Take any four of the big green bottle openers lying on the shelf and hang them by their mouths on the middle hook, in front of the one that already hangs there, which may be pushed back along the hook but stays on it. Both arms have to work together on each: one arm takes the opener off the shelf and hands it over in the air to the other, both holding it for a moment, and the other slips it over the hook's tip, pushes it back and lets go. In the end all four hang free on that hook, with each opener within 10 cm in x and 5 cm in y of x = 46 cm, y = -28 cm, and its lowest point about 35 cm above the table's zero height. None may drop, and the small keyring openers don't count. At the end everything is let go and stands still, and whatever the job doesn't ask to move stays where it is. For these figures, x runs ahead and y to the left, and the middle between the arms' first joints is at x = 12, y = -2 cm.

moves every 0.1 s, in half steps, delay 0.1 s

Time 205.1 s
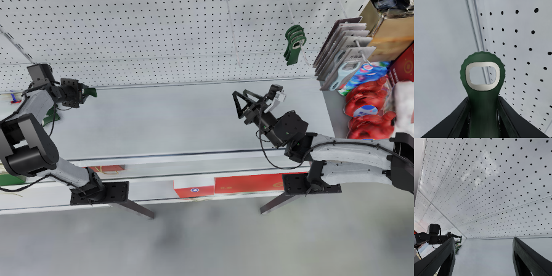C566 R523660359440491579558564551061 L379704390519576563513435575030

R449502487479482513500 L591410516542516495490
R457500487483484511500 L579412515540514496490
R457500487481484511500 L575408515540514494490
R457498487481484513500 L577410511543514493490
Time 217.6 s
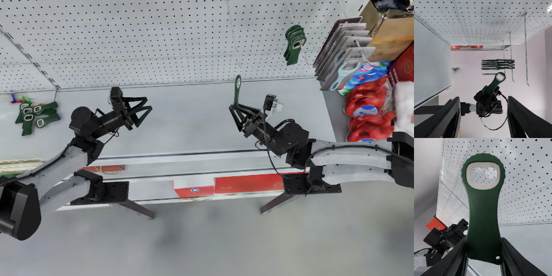C566 R520661348428486568545566560035 L451671354588495548495400500052

R585456493549532479490
R585456493549532479490
R583454491547532479490
R557472493533524482490
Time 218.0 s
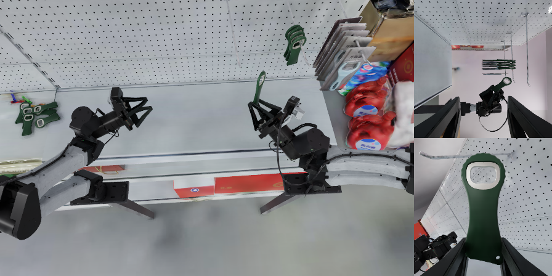C566 R534652346437473573558547567035 L451672355588496547495400500052

R554472495533524482490
R556472495535526478490
R544484497527520480490
R552476497529522480490
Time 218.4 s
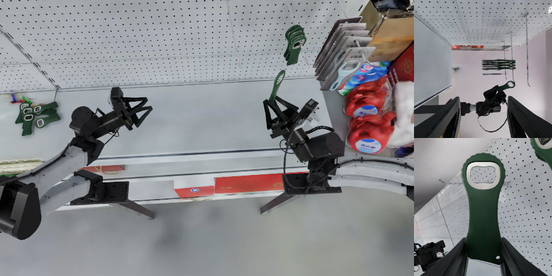C566 R544645344444462574567531567035 L451672355588496548495400500052

R552472497531522478490
R536484496526518476490
R530488498524516475490
R518492499520514475490
